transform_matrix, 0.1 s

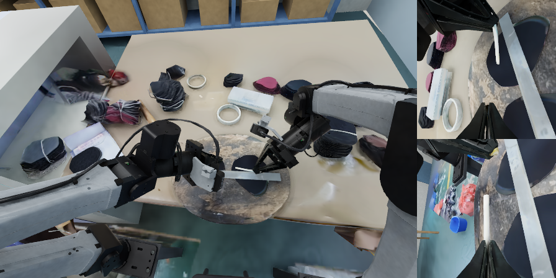R 256 -62 96, -53 69 -49, 68 0 -74, 5. L 263 49 106, 43 -71 -55, -71 11 -69, 4. Camera 55 -1 556, 51 16 -85, 17 -98 -9
right matrix: 0.512 0.676 -0.530 0.256 0.721 -0.003 0.692 -0.062 0.466 -0.737 -0.489 0.096; gripper: 0.005
left matrix: -0.552 -0.712 0.434 0.263 -0.696 0.106 -0.711 0.049 0.460 -0.694 -0.554 0.106; gripper: 0.004

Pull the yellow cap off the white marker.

right matrix: 0.492 0.704 -0.512 0.259 0.700 0.029 0.713 -0.072 0.517 -0.710 -0.479 0.096; gripper: 0.000
left matrix: -0.587 -0.706 0.396 0.251 -0.657 0.129 -0.743 0.059 0.474 -0.696 -0.540 0.109; gripper: 0.000
